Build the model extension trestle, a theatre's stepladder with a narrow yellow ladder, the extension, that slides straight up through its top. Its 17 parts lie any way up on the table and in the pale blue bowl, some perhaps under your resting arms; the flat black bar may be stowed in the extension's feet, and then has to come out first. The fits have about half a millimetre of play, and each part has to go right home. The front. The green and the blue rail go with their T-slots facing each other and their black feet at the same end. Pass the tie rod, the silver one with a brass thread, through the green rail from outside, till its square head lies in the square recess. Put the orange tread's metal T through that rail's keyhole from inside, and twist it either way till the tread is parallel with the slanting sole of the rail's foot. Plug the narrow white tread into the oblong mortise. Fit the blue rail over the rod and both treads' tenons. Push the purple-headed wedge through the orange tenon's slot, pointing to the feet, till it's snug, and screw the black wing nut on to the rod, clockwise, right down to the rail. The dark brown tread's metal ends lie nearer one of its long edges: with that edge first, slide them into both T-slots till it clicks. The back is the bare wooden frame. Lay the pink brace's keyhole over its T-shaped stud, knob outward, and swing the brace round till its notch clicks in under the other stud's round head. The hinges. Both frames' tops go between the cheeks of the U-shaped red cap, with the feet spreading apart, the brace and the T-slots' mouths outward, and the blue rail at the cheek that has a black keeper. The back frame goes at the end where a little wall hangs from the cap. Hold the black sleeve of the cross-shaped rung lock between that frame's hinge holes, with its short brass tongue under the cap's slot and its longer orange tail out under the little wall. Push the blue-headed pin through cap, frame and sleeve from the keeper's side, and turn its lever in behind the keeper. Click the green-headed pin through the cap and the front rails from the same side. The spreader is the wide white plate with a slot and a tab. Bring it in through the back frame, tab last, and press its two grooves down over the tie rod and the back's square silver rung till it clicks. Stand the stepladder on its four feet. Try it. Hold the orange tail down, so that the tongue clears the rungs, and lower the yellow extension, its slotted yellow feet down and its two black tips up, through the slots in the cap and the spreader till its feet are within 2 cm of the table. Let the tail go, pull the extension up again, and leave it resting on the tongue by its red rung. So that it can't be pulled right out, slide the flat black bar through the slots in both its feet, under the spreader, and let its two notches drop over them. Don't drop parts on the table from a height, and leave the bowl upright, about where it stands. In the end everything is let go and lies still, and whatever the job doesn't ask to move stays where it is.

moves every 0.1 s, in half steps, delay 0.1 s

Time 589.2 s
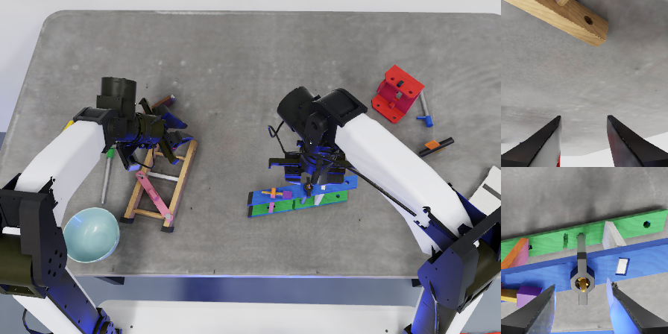C566 R526675319501600497600499496035 L457685360554577534450496587030

L418508577491486513500
L415510574491486513500
L417518569489488511500
L420522564489488511500
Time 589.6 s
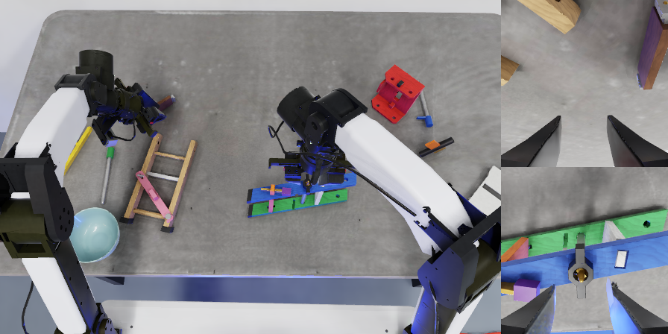C566 R526675319501600497600499496035 L442688373543584534443496582030

L451530549491492507500
L477534537495494504500
L500518523
L508498512
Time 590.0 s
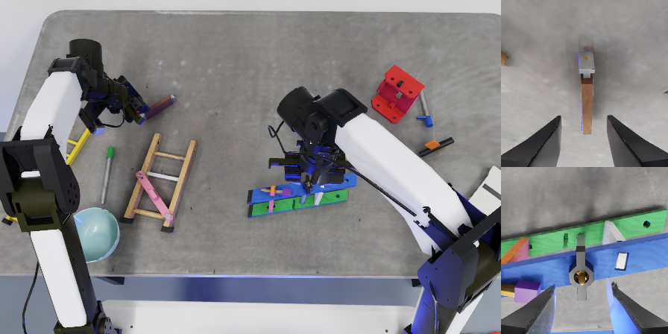C566 R526675319501600497600499496035 L434696380536588531439497579030

L511486509505502495500
L510488507505502495500
L510488507505502495500
L510488507503500495500
L510488507503500495500
L510488507503500495500
L512488507505502495500
L512490507505502495500
L508492506
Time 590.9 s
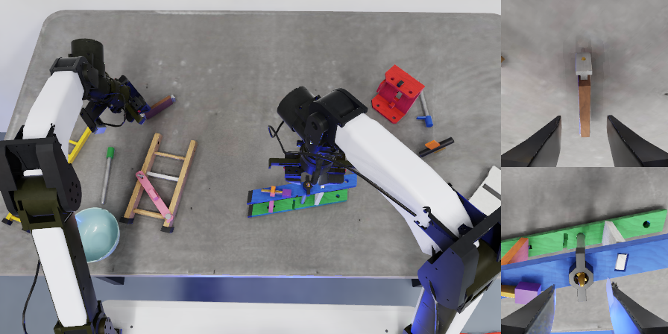C566 R526675319501600497600499496035 L434695380536588532439497579030

L507492504
L507492502
L507492504
L507492504
L507492502
L507492502
L507494504
L507492504
L507492504
L507492502
L507492502
L507492504
L507494504
L507492502
L518506512502500493500
L526518518502500493500
L523518516502500493500
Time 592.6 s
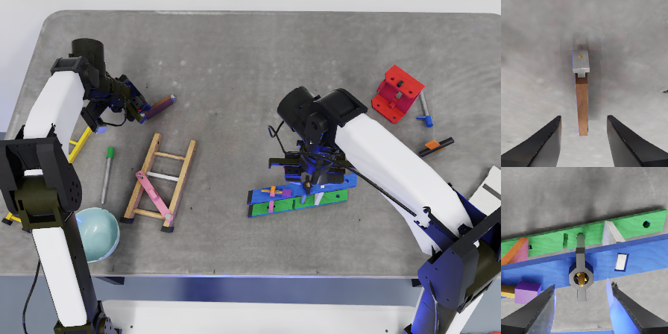C566 R526675319501600497600499496035 L435698381537587532439497579030

L521514515502500493500
L519510516502500493500
L519512516
L518508514
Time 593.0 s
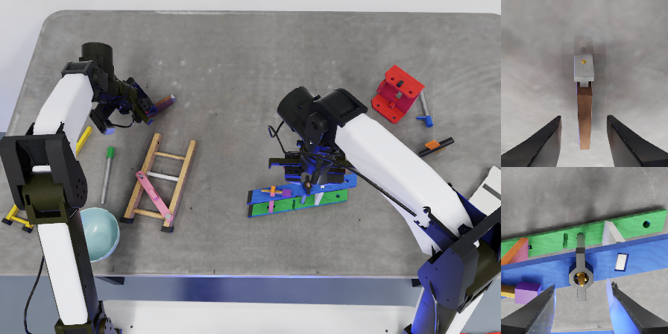C566 R526675319501600497600499496035 L438701383538587531439498579030

L516504512
L515504510
L515504510
L516508512
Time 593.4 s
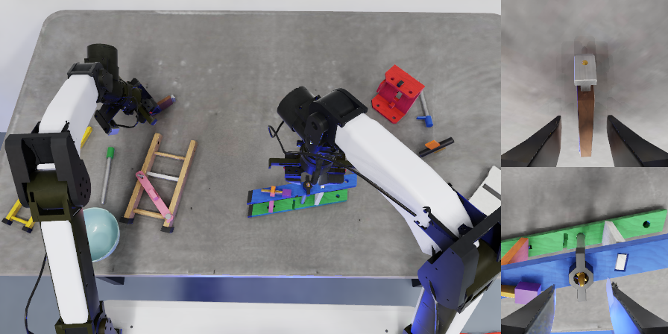C566 R526675319501600497600499496035 L439703384538587532439498579030

L511504511
L508498508
L508494506
L508494506503500497469
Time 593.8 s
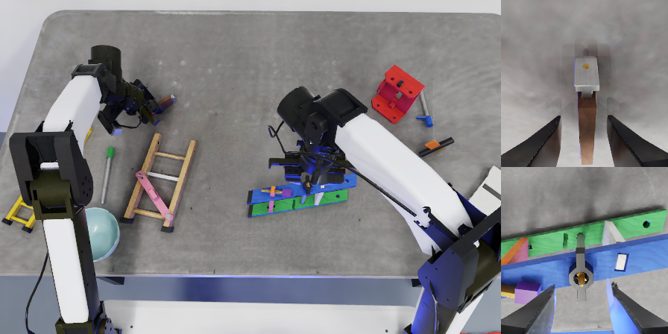C566 R526675319501600497600499496035 L439704384538587532439498579023

L508494506503500497469
L507494504503500497483
L507494502501500496492
L507494502501500496492
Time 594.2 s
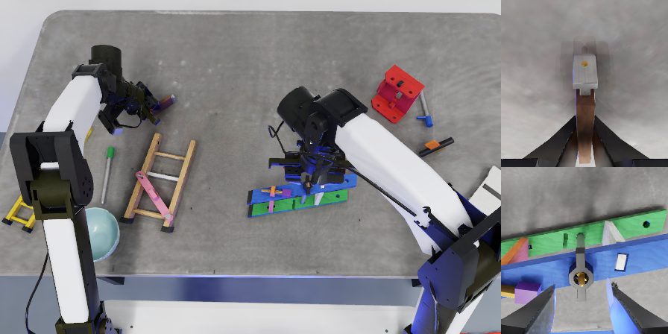C566 R526675319501600497600499496035 L440704385538587532439498579009

L507494502501500496492
L505496503
L505496503
L507496502
L505494503
L505494503
L507496502
L507496502
L505494503
L505494503
L507494502
L507496502
L505496503
L505494503
L505496503
L505496503
L507494502
L505496503
L505496503
L505494503
L505494503
L505494503
L505496503
L505496503
L505496503
L505496503
R506496498494518508500 L509474502
R512490497488536516500 L513450501501502498492
R515486496483548521500 L539426491502512501492
R513488494481548522500 L564412484505520505492
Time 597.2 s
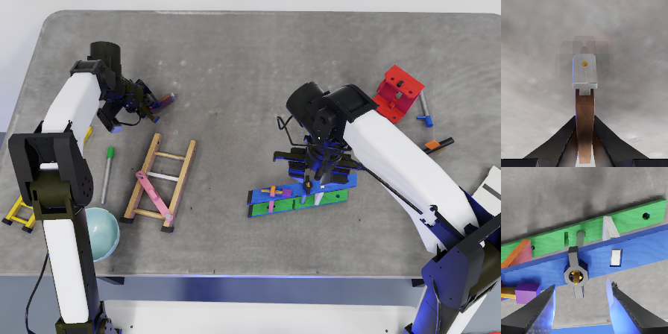C566 R528673319491599492597507475035 L443696384538587531441497581009

R511492495479548522506 L583408471504526507492
R512494497477548523506 L585408462505530509492
R510496497477548523507 L582410452505530511492
R510498497477548521505 L579414447506530513492
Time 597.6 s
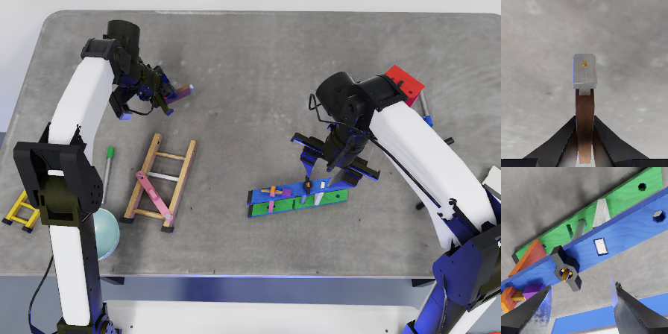C566 R531672319476596485585513450042 L457681378539588527455493589009

R508500500477548521505 L579416441506532513492
R509502504477548523500 L575418435506534513492
R510504506477548523500 L571420428508536512492
R510506507477548523500 L568422423508536514492
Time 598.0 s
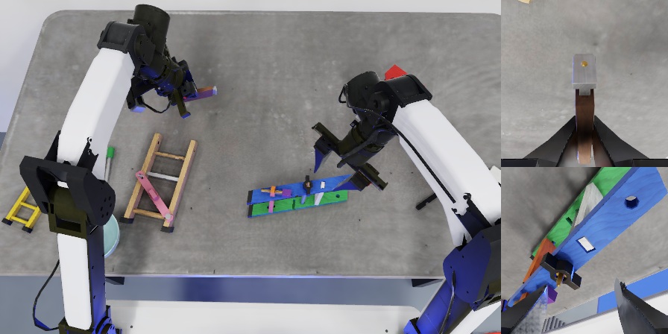C566 R534672320457589481561513422046 L474665365536591521479486597009

R508508508478546525500 L564424418511536516492
R508508508476546525500 L559428415511538516492
R507512509476546525500 L556430410513540517492
R507516509476546525500 L551434407513542517492
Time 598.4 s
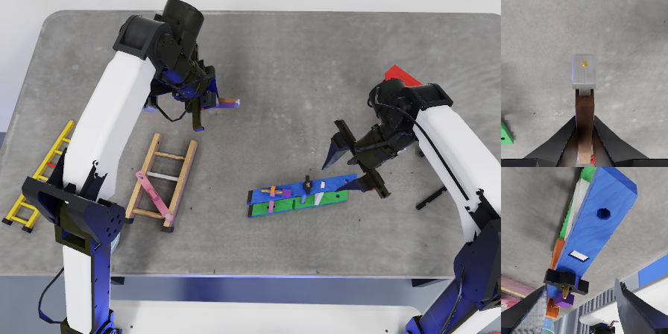C566 R537675322440579484535507406046 L486652349531593519505478598009

R495524505479538522500 L546434402516546519492
R487530504481532520500 L543438399518548520492
R486520502489520513500 L538442404522550521492
R493506504496510507500 L536444413526550520492
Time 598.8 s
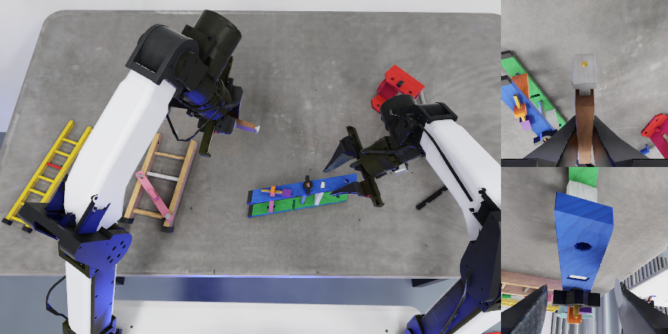C566 R535679322431572488518500402046 L495641330525594521538470588009

R497496503 L535450426528550519492
L536454434530550519492
L531466440531548521492
L525474441529548521492
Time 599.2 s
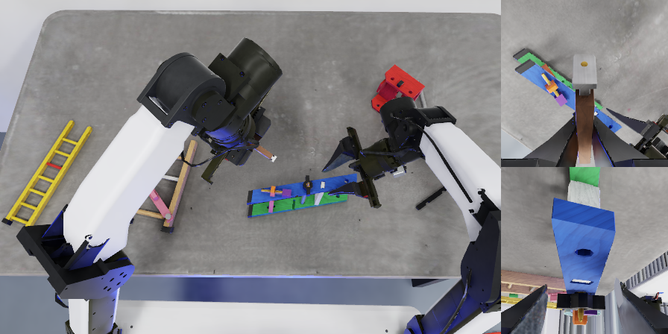C566 R535679323431571488517501402046 L502634316521593530567464565009

L523486448528548525492
L525496454528546527492
L538506466532544526492
L552508477537544521492
